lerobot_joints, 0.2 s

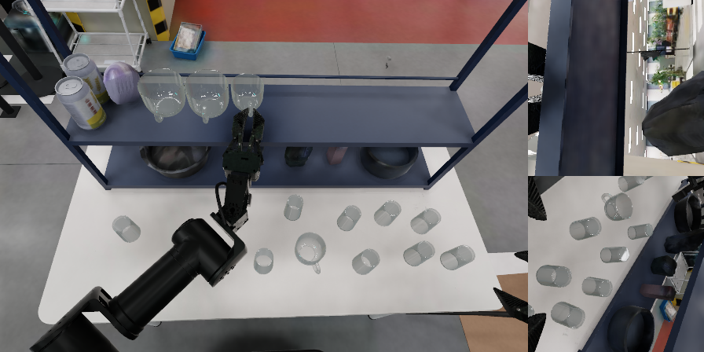R joints 53 -40 -61 -116 -30 20 69, 281 -479 223, 58 52 -63, 67 -74 1, 95. L joints -31 17 -50 -88 -157 5 -38, 642 12 288, 97 -15 17, 15 99 0, 10. Camera 148 16 849, 49 -5 -87, -3 -100 3
{"right_j1.pos": 52.9, "right_j2.pos": -40.2, "right_j3.pos": -61.1, "right_j4.pos": -115.6, "right_j5.pos": -30.3, "right_j6.pos": 20.2, "right_j7.pos": 68.7, "right_grip.pos": 100, "left_j1.pos": -30.7, "left_j2.pos": 17.3, "left_j3.pos": -49.7, "left_j4.pos": -88.3, "left_j5.pos": -156.9, "left_j6.pos": 5.3, "left_j7.pos": -37.6, "left_grip.pos": 10}

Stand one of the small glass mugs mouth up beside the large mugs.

{"right_j1.pos": 52.9, "right_j2.pos": -40.2, "right_j3.pos": -61.1, "right_j4.pos": -115.6, "right_j5.pos": -30.3, "right_j6.pos": 20.2, "right_j7.pos": 68.7, "right_grip.pos": 100, "left_j1.pos": -30.7, "left_j2.pos": 17.2, "left_j3.pos": -49.8, "left_j4.pos": -88.2, "left_j5.pos": -156.8, "left_j6.pos": 5.5, "left_j7.pos": -37.5, "left_grip.pos": 0}
